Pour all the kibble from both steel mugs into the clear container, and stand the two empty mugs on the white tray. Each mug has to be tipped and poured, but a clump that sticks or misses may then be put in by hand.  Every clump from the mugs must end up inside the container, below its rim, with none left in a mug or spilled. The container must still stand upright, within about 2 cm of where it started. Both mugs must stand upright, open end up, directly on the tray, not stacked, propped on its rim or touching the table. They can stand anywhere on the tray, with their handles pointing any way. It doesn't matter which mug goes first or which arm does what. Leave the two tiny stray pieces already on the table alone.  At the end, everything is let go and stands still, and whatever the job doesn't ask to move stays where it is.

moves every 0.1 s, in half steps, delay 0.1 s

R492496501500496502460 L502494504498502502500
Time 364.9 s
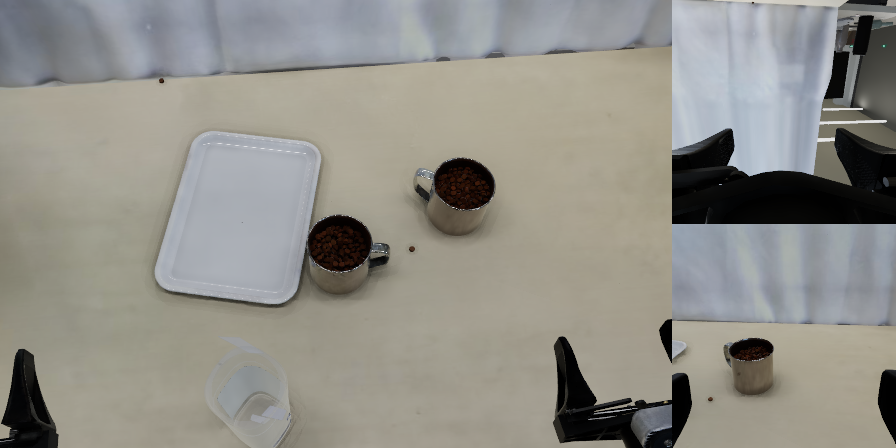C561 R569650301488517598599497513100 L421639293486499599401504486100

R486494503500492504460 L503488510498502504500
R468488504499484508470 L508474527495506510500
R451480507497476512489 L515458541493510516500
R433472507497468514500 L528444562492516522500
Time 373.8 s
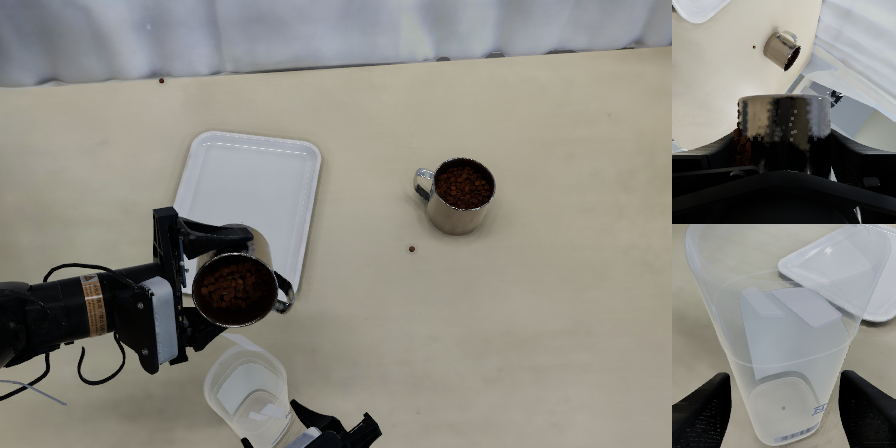C561 R485678288449550570580497560057 L478656316588531536502421562079

L497486482506498496490
L497486488506498496490
L496484494506498496490
L496482500504498496490
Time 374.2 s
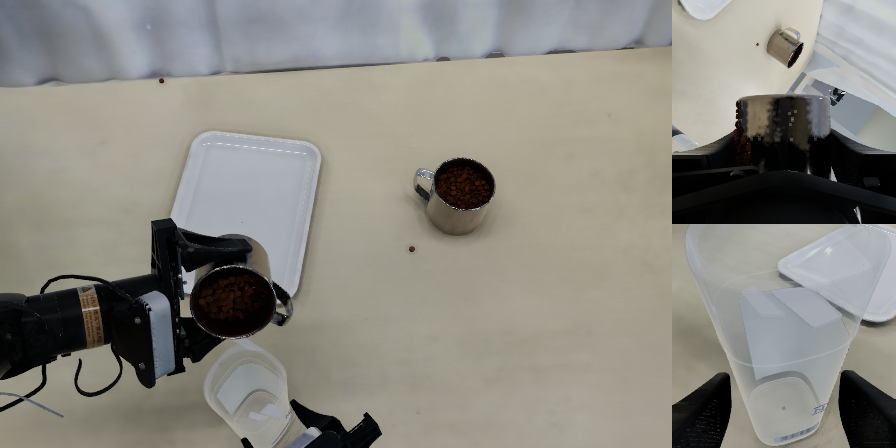C561 R485678288449550570580497560057 L478657313588531536503420560079

L498480502504496496490
L498480502504496494490
L498482502504496494490
L496484502504496496490
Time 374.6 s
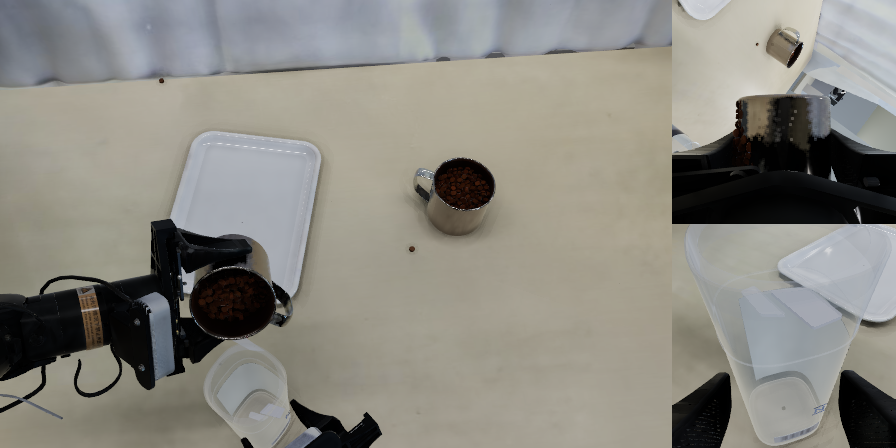C561 R485678288449550570580497560057 L478656313588531536503420560079

L498482502502496496490
L498482504502496494490
L496482504502496494490
L496482504502496494490
L498482504502496494490
L498482504502496494490
L498482504502496494490
L498482504502496496490
L498482504502496494490
L498484502502498496490
L498486504
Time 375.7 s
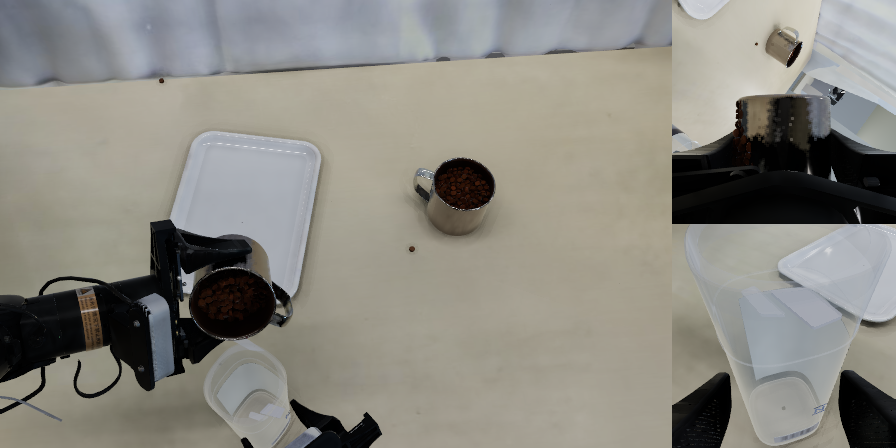C561 R485678288449550570580497560057 L478656313588530536503420560079

L498486504
L498486502
L498486504
L498486504
L498486502
L498486502
L498486504
L498486504
L498484502506500498490
L500484500512502501490
L502480498524506506490
L506478494535512513490
L507476492541514517490
L509478491545514519490
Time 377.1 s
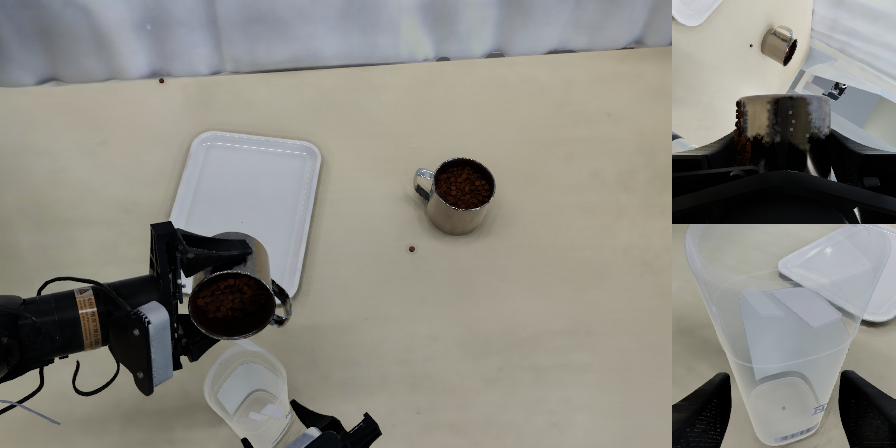C561 R485678288449550570580497560057 L478655312588530536508414551079

L509480491547514519490
L509482493549512519490
L507484492549512519490
L507486492547510519490
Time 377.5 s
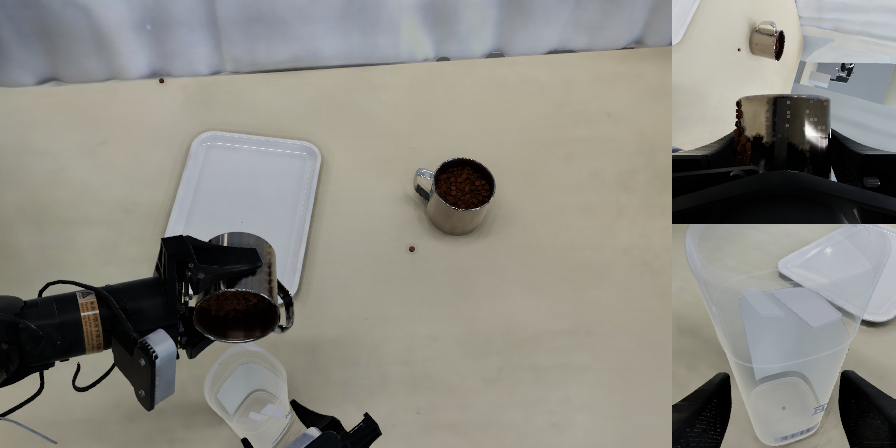C561 R485678288449550570580497560057 L479654310589530535522406524079

L505488490547508517490
L505490490547508517490
L505490490547506515490
L505488490547506513490
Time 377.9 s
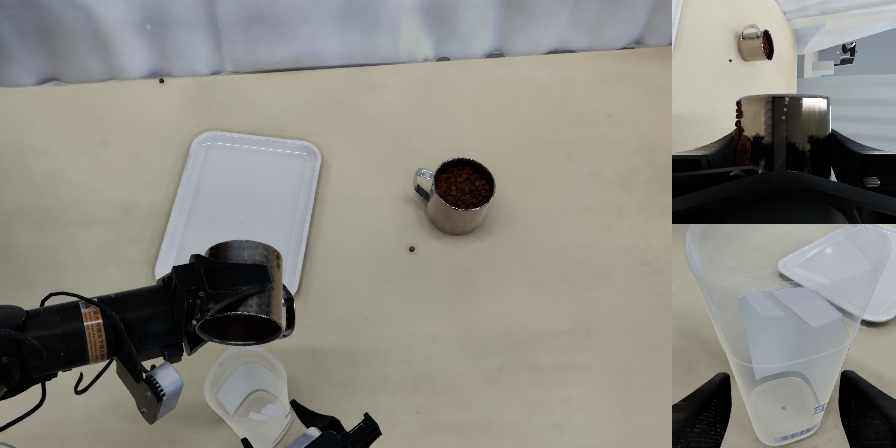C561 R485678288449550570580497560057 L480654308589530535533405498079

L503488492543504509490
L500490494538502507490
L500490496530500506490
L500488498524500504490
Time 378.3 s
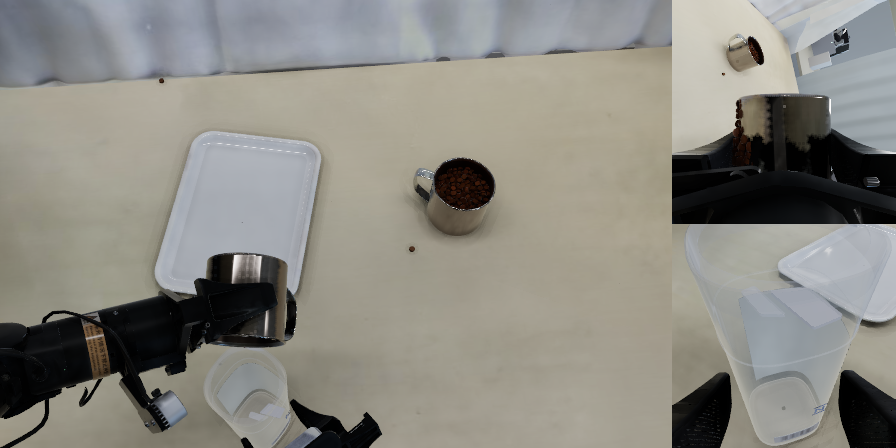C561 R485678288449550570580497560057 L481654307589527537537410478079

L500488498522498504490
L498490498520498501490
L498490498518498501490
L498490498518498501490
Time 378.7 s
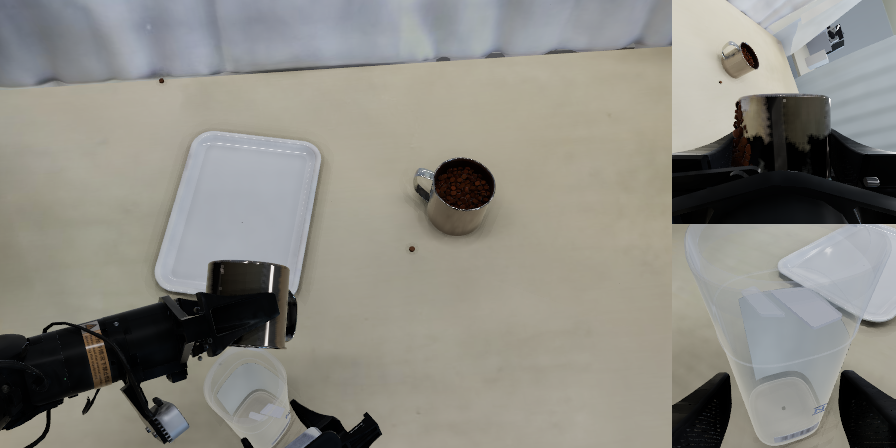C561 R485678288449550570580497560057 L481654306589525539538413470079

L500488498518500501490
L500488496518500501490
L500488496518500501490
L500486494518500499490
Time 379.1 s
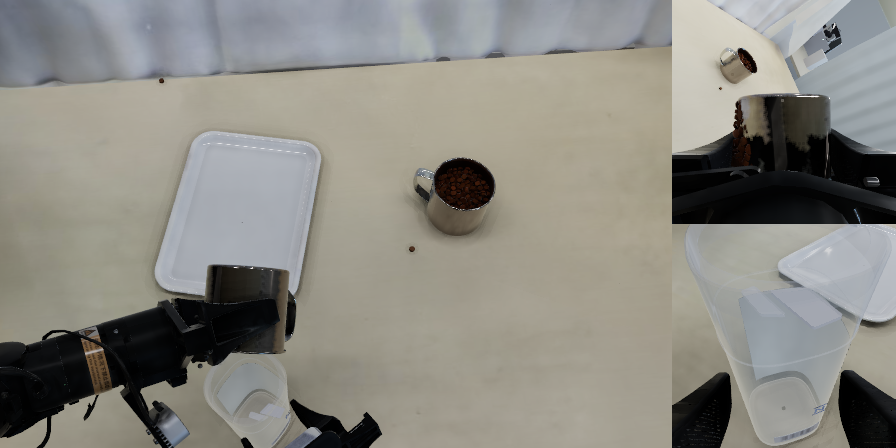C561 R485678288449550570580497560057 L481654306589524540539416463079

L500486494518500499490
L502486494518500499490
L503486492520502497490
L503486492520502497490
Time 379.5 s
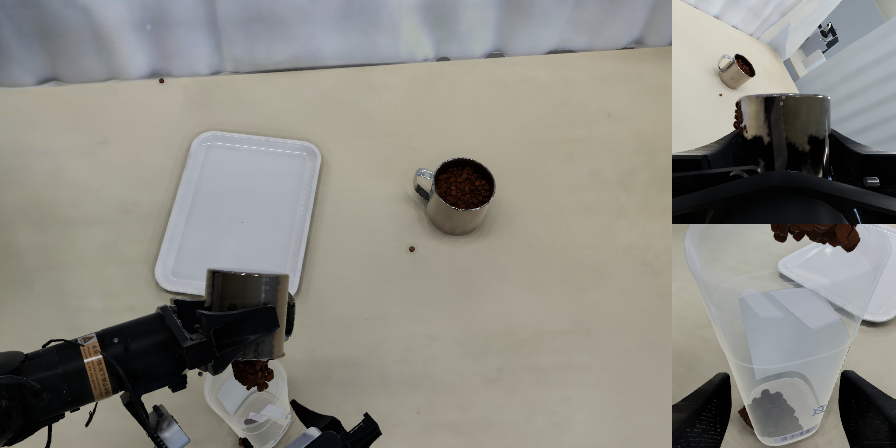C561 R485678288449550570580497560057 L480654306588522541541420456079

L503486490522502498490
L503488490524502498490
L501490490522502498490
L501492490518502499490
